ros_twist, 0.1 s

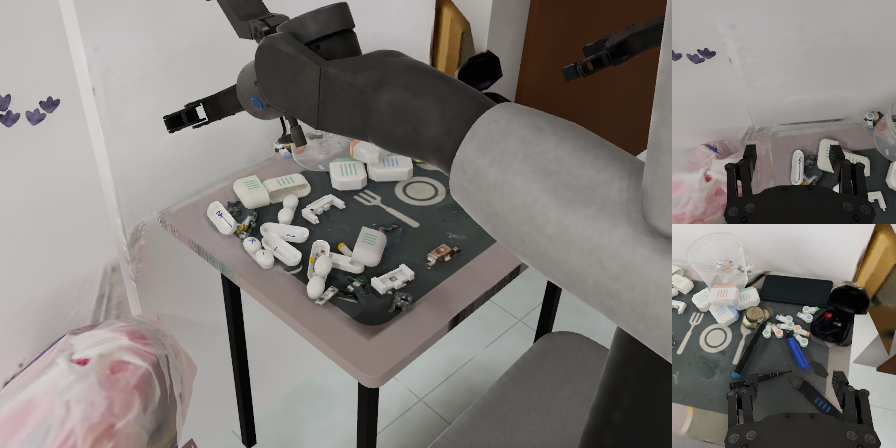R 254 -219 162, 79 14 -59, 16 -99 -2, 72. L 478 214 180, 83 -13 -54, -17 -99 -1, 72. Camera -119 650 579, 54 -58 -61, -73 -68 0

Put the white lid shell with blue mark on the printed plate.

right_twist: {linear: {x: 0.000, y: 0.000, z: 0.000}, angular: {x: 0.00, y: 0.00, z: 0.00}}
right_gripper: {position: 0.072}
left_twist: {linear: {x: -0.029, y: -0.010, z: -0.043}, angular: {x: 0.08, y: 0.53, z: 0.00}}
left_gripper: {position: 0.072}
